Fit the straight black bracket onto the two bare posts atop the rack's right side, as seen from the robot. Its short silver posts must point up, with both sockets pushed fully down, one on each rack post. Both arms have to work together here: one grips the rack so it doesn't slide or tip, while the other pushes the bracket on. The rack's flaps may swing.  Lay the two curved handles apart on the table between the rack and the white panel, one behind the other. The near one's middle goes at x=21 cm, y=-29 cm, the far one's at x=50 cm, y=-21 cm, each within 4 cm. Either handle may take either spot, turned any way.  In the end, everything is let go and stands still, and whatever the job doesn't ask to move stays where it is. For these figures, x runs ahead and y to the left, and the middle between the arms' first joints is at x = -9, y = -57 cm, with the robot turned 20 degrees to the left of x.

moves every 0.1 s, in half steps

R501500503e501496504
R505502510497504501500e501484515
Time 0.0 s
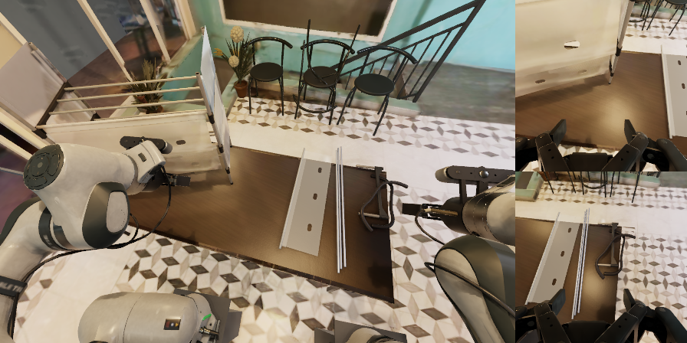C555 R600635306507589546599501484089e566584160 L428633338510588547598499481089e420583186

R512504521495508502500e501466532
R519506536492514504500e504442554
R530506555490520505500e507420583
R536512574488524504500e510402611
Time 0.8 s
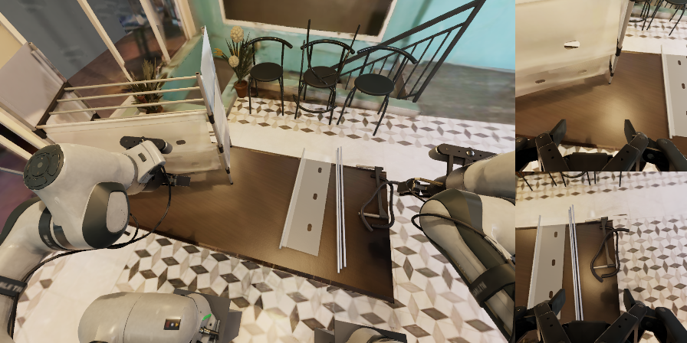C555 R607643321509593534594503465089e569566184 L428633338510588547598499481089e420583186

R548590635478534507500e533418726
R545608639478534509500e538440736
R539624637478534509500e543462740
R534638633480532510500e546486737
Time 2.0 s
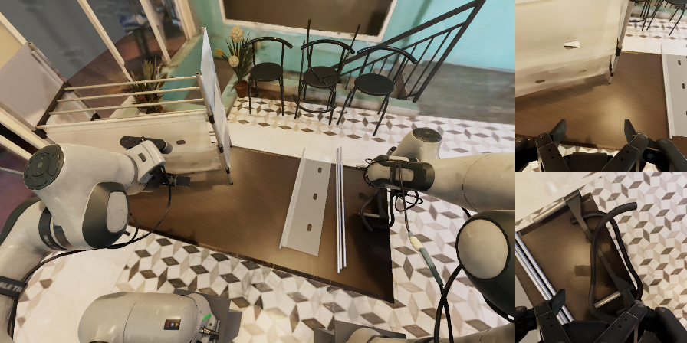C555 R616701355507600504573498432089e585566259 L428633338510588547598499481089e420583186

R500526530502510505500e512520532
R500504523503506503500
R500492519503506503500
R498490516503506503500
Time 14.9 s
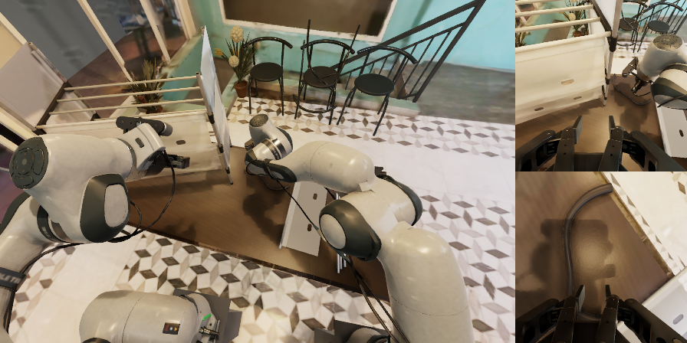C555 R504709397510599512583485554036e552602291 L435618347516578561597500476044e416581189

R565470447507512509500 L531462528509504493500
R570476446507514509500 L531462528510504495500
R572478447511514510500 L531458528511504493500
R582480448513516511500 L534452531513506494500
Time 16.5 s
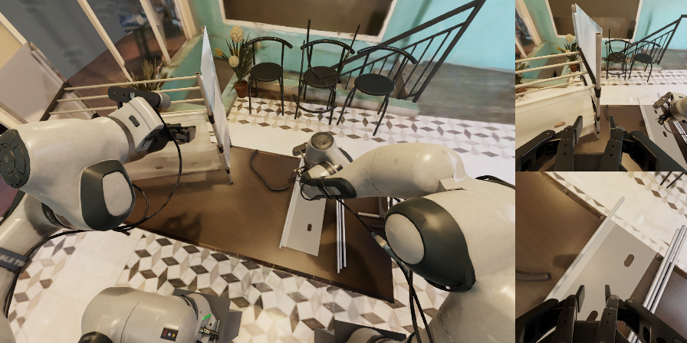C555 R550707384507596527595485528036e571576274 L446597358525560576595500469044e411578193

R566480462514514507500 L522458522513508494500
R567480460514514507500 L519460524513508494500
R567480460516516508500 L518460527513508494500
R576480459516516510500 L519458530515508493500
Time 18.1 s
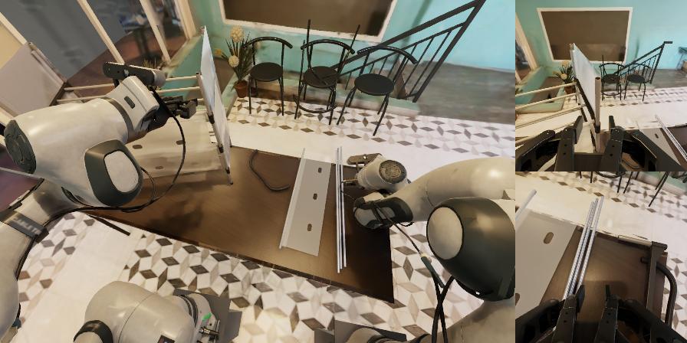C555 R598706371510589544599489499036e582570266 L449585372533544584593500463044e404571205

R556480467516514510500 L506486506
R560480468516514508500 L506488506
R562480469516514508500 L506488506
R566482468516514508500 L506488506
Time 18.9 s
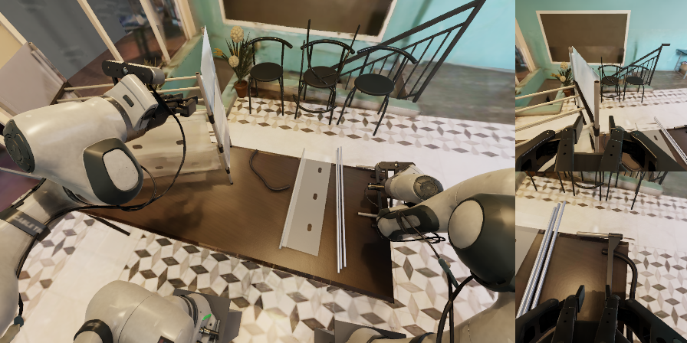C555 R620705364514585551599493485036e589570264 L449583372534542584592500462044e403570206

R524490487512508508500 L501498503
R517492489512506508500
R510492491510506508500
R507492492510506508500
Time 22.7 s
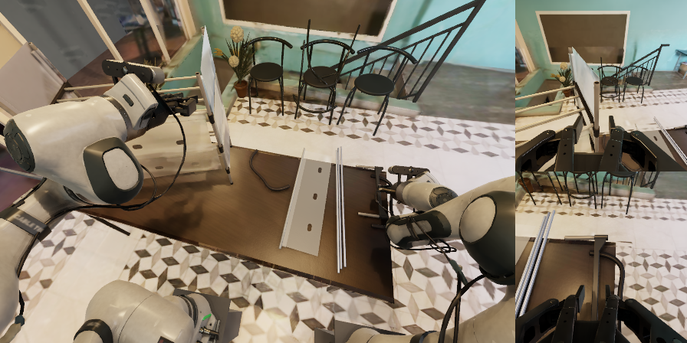C555 R627704361513582556598498480036e594571264 L449583372535542584592500462044e403570206

R502552518 L511514529
R503556520 L513516530
R506574530 L516520538
R511576536 L516520539
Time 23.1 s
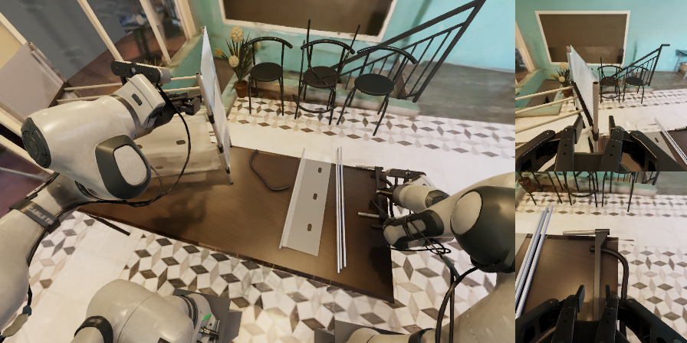C555 R626710362512582556598500479036e595574268 L451585376535542584592500462044e403568210

R513568536 L513516536
R515562535500498494500 L512516538
R517552531500498494500 L510514537
R518544527501498492500 L511514536
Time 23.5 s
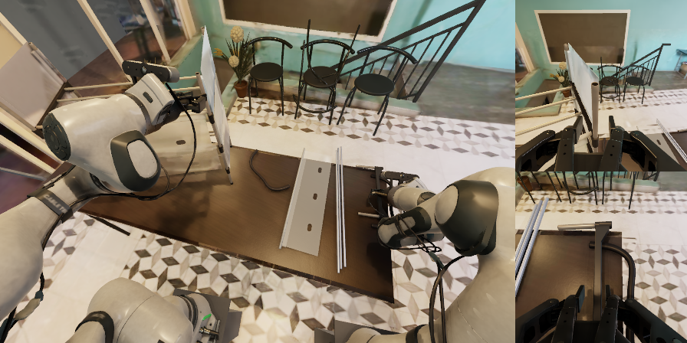C555 R626719365511582556598502478036e596581276 L453589382535542584592500462044e404565217

R515530522501498492500 L508510526
R514524520501498492500e500524523 L507508522
R513520517499496491500e500520519 L506506519
R511520517500496494500 L507504517
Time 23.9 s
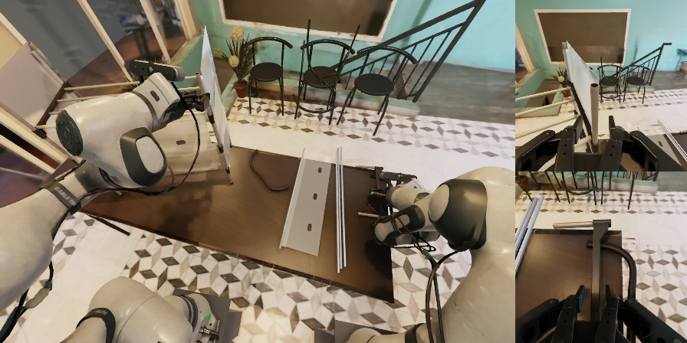C555 R627722366512582556598501478036e596584278 L454590385535542584592500462044e404563221

R510520514500496494500 L507506517
R512522513500498494500 L507506517
R512522513500498494500 L506506519
R510520514500498494500 L504504514
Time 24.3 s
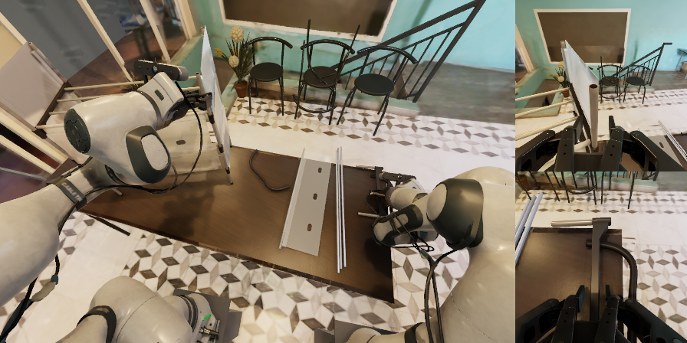C555 R627723367512582556597500478036e597585279 L455592387535542584592500462044e405562224

R508516513500496494500 L501500509
R508512513500496494500 L501498504
R507508511500496494500
R507508511500496494500
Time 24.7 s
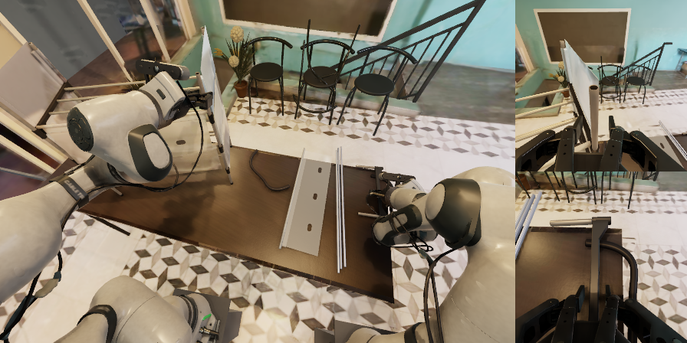C555 R627724367512582556598500478036e597586280 L455592388535542584592500462044e405561225

R507508511500496494500
R507508511499498496500
R507508511
R507508509
R507508509
R507510509
R507508509
R507510509
R508510507
R508510507
R508510507
R508510507
R508510507
R508508507
R504506506
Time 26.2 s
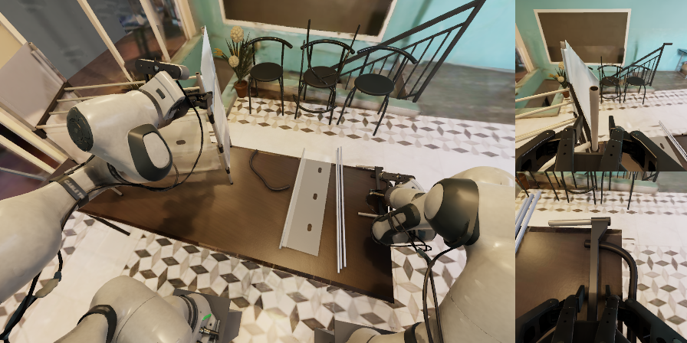C555 R628725368513582556598499478036e597587281 L455592388535542584592500462044e405561225

R502504505
hold
hold
hold
hold
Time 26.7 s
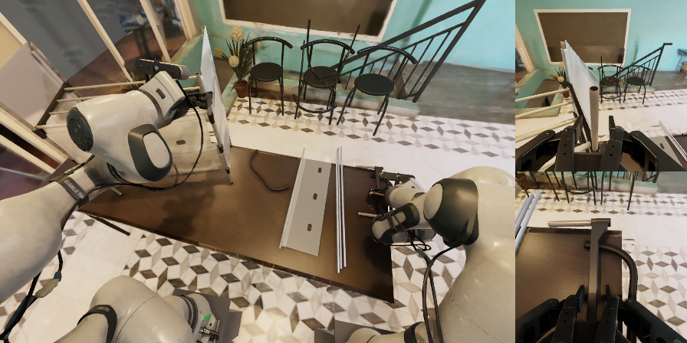C555 R628725368513582556598499479036e597587281 L455592388535542584592500462044e405561225

R500504500499498497464 L499500497500498500460
R500504500499498497464 L499500497500498500460
R501504498498500499467 L501500498500498500460
R501504498498500499477 L501500498500498500469
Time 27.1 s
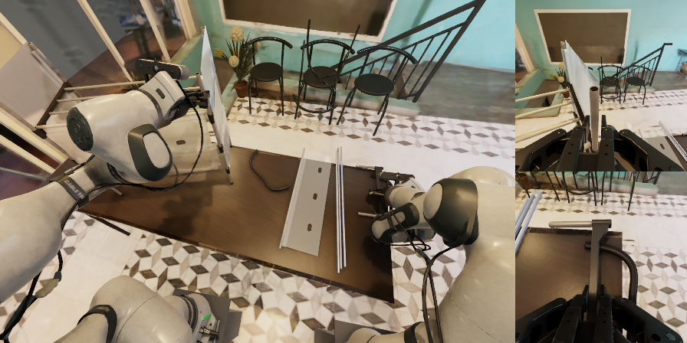C555 R628724369513581557598498479020e597587281 L455591388534542584592500462018e405561225

R499504496498500499480 L501500498500498500478
R499504496498500499480 L501502498500500500486
R499504496498500499480 L501502498500500500486
R499504496 L501502498500500500486
R499504496
R499504496
R499504496
R499504496
R492460499
R485414501
R461376508499500504490
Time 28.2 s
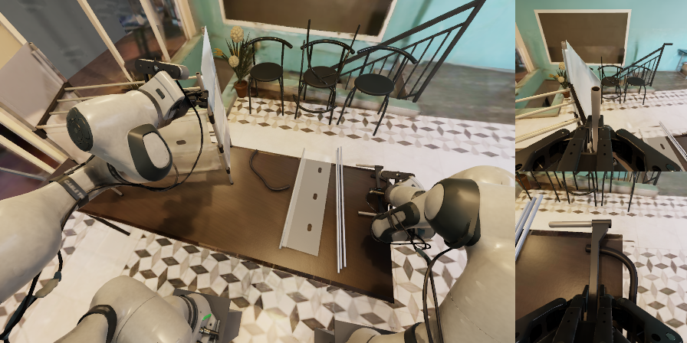C555 R628723369513581557598498480020e597586280 L455591388534542584592500462014e405561225

R439350510
R413346507498500512490
R397352502497500514490
R407378493498500518490
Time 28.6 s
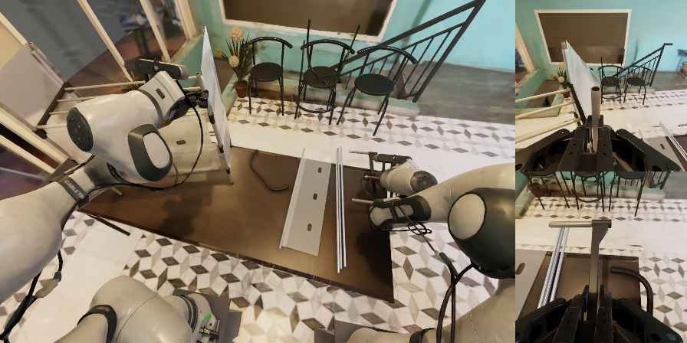C555 R614702377508581558598504482020e594574267 L455591388534542584592500462014e405561225

R437404486498502516490
R453426483498502516490
R467440484497502514490
R462448489498502518490
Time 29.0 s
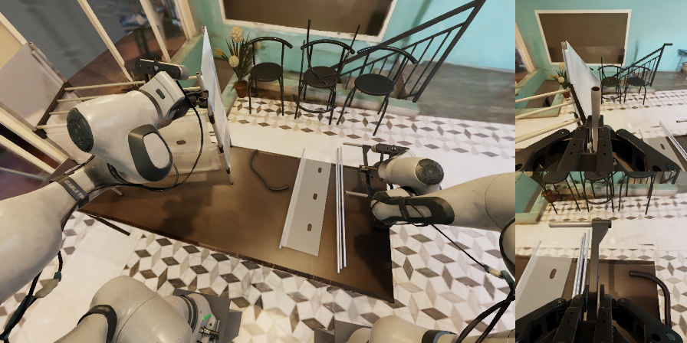C555 R604691378499581558598513483020e600569256 L455591388534542584593500462014e405561225

R462446493498500518490
R447436500499498527490
R461450501500500523490
R450440510501498532490
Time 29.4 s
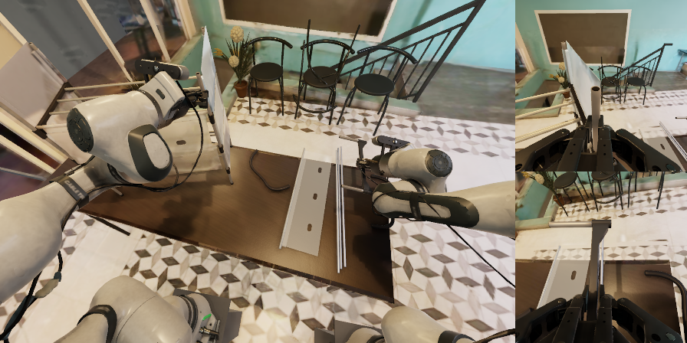C555 R598683378491581558596523483020e608569249 L455591388534542584593500462014e405561225

R435432515503494541490
R417418524502492547490
R412404533505490553490
R412400535506490555490
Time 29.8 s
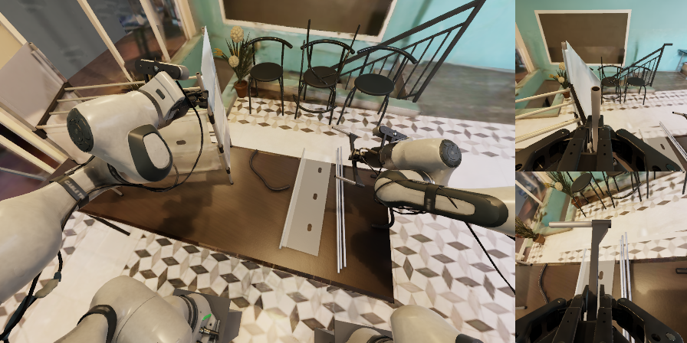C555 R584671381470576558588545486020e622575242 L455591388534542584593500462014e405561225

R410398534505490557490
R410400532505490559490
R408400531505490559490
R409400530504490556490
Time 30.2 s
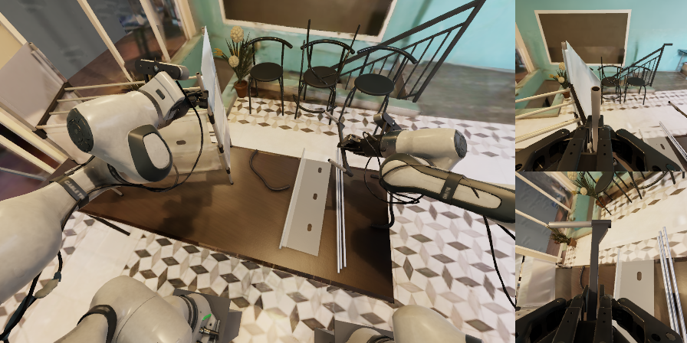C555 R570656386448563558572569490020e635587242 L455591388534542584593500462014e405561225

R408402531504490556490
R405402535504490556490
R403402536504490556490
R403402536504490556490
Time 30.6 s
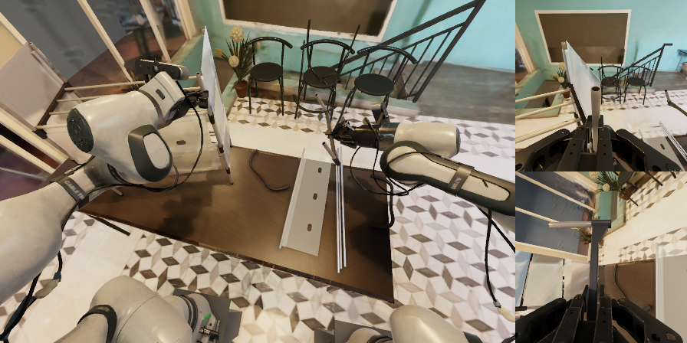C555 R555642390431544557550586494020e642600247 L455591388534542584592500462014e405561225

R405400536504490556490
R406398537504490556490
R408396540505492557490
R409396542505494557490
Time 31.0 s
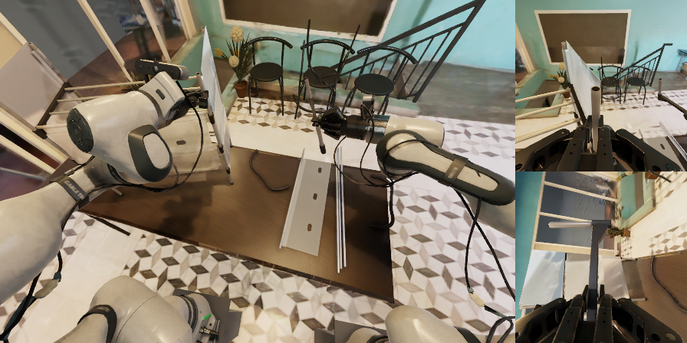C555 R540629394418523553525597497020e644614256 L455591388534542584592500462014e405561225

R411396543505494557490
R413396544505496557490
R415394544505496557490
R415394544505496557490
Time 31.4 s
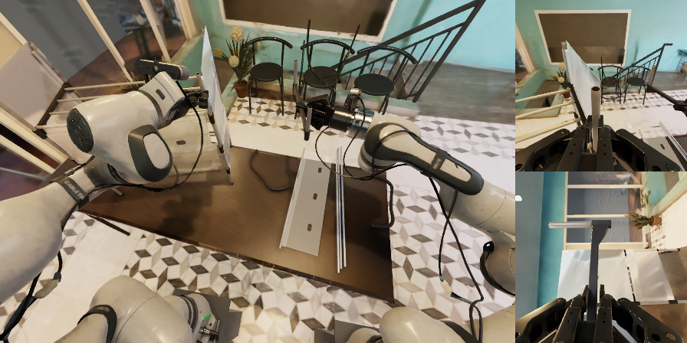C555 R525614398413499549498600499020e639629269 L455591388534542584592500462014e405561225

R414392546505496557490
R418394547504498554490e414594593
R420396546505498553490e403582589
R423400545503500541490
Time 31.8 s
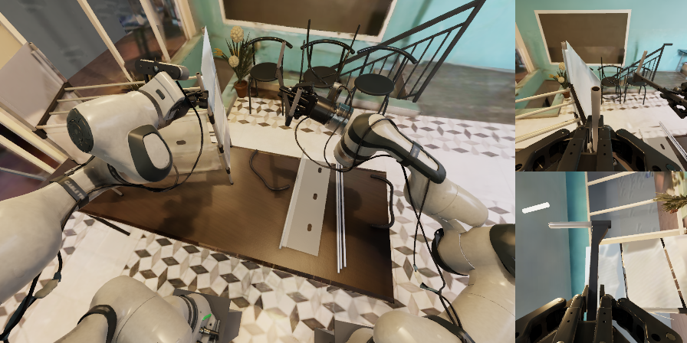C555 R510601402414475545472596500020e628643282 L455591388534542584592500462014e405561225

R427400544503502533490
R429400545502502520490
R430400543500504511490
R430402543501504504490
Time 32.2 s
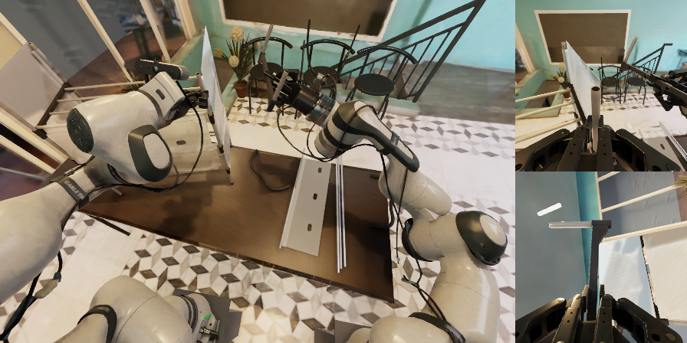C555 R498589406417464544460592500020e615645291 L455591388534542584592500462014e405561225

R430400543
R430402543501506496490e424398537
R432402542500508494490e424390530
R439404540500508494490
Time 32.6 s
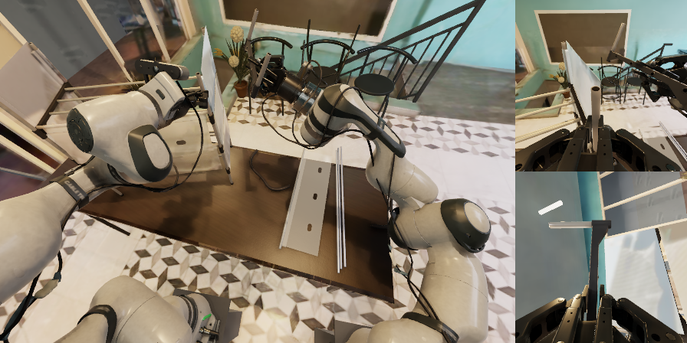C555 R486579410418463543458591499020e604638297 L455591388534542584592500462014e405561225

R444408540501508492490
R449414537500508494490
R453418537499508496490
R454422535499506496490
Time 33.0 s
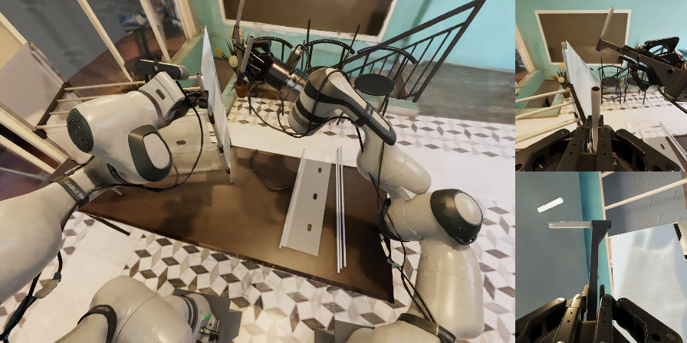C555 R478570413418463544460592501020e595630299 L455591388534542584592500462014e405561225

R455422533497506497490
R455420531497504497490
R453420530
R457426527
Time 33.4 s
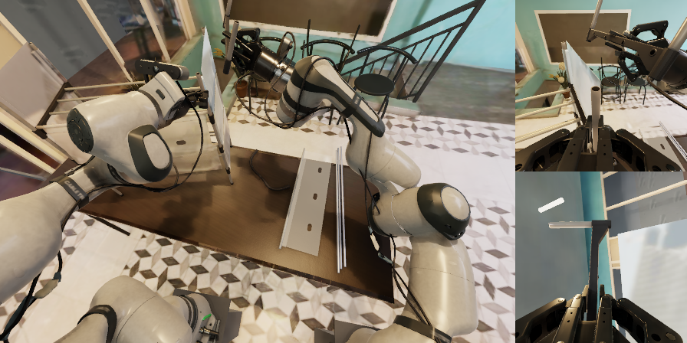C555 R470563416419463545459591501020e585624300 L455591388534542584592500462014e405561225

R457434525498502495490
R461446520498502495490
R465456515
R469466510
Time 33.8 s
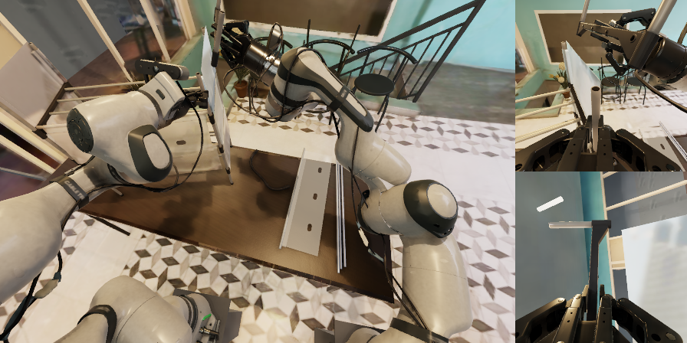C555 R464560418419463545460591501020e577620300 L455591388534542584592500462014e405561225

R470474508
R473478505
R473480505
R476480502
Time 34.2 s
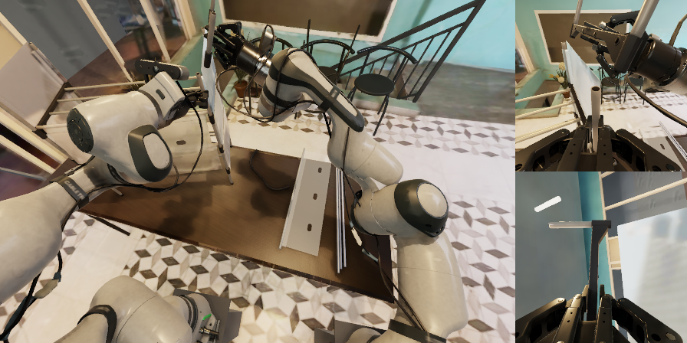C555 R459561418419464546459591500020e572620300 L455591388534542584592500462014e405561225

R478480503
R487476502
R490478503
R492478504502502494490
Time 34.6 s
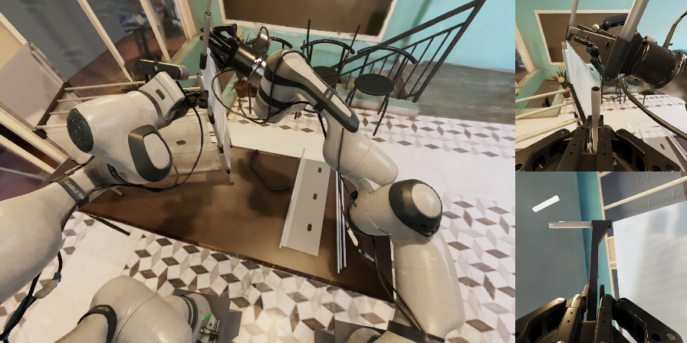C555 R456562418418464545459591499020e570620300 L455591388534542584592500462014e405561225

R493482502504502495490
R493482502504502495490
R491484501504502495490
R491486501504502495490
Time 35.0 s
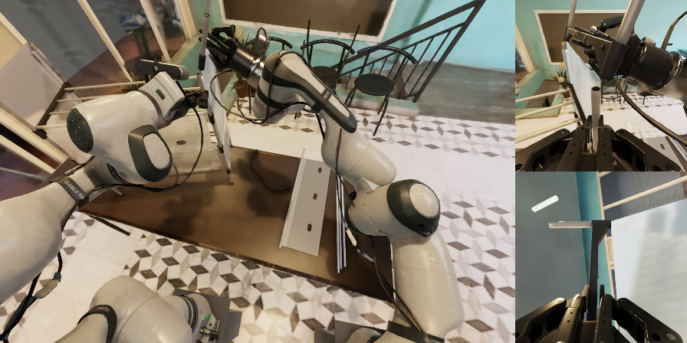C555 R455562418418464545460591499020e569620300 L455591388534542584592500462014e405561225

R493486502504502495490
R493486502
R495484502
R496484501
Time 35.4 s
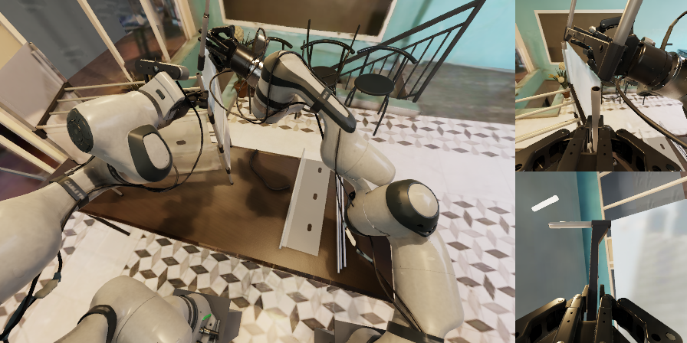C555 R454562418418464546460592500020e568620300 L455591388534542584592500462014e405561225

R496484501
R496484501
R497484501
R497484501
R497484501
R497484501
R497484501
R497484501
R498484499
R500486500
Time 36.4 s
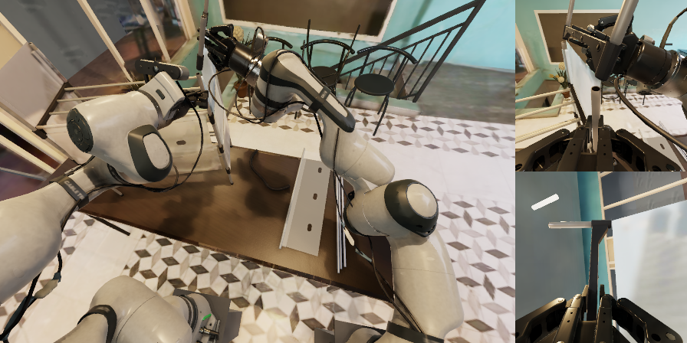C555 R454562418418465546461592501020e567619300 L455591388535542584592500462014e405561225

R502490501
R502492501
R502494501
R501492498
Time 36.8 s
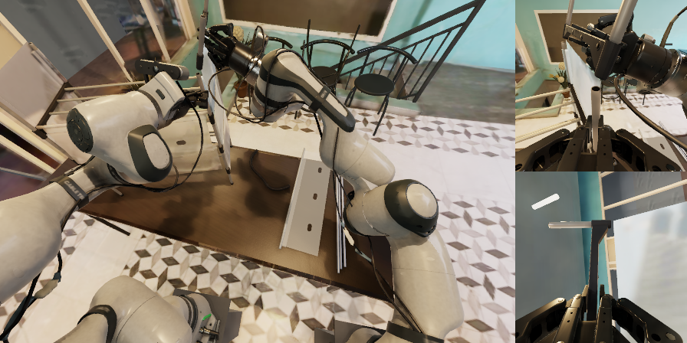C555 R454561418418465546461592502020e567619300 L455591388535542584592500462014e405561225

R501494498
R501494498
hold
hold
hold
